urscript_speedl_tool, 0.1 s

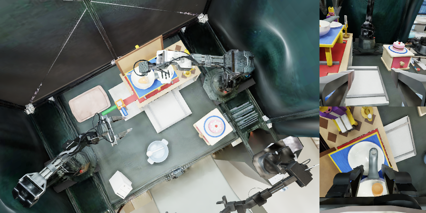R 24 1156 323, -5 100 0, 12 0 -99, 38. L -152 1206 82, 92 15 36, 37 -11 -92, 54. Camera 1459, 0 99 14, 100 0 0

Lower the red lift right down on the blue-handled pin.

speedl(in_tool([-0.062, 0.059, -0.047, 0.25, -0.01, 0.20]), a=5) # right
rq_move(99) # right
speedl(in_tool([-0.008, -0.118, -0.081, 0.09, -0.39, 0.10]), a=5) # left
rq_move(34) # left
